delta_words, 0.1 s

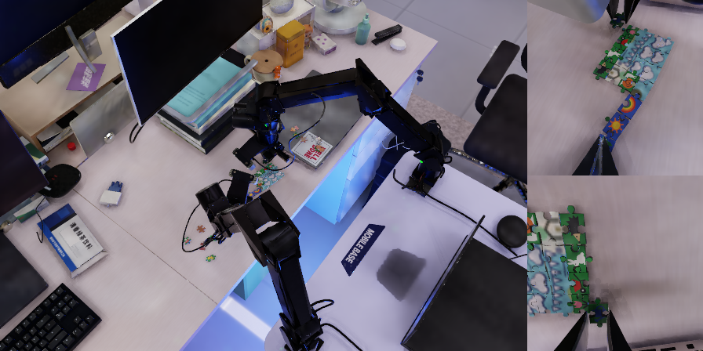R 12 1195 840, 1 100 -1, -67 2 74, 13. L -52 1205 710, 25 64 73, 94 1 -33, 0. Camera 1219, 0 84 55, 100 0 0

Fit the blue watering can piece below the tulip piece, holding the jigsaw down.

R right 1 down 5 cw 1 close 2 L right 0
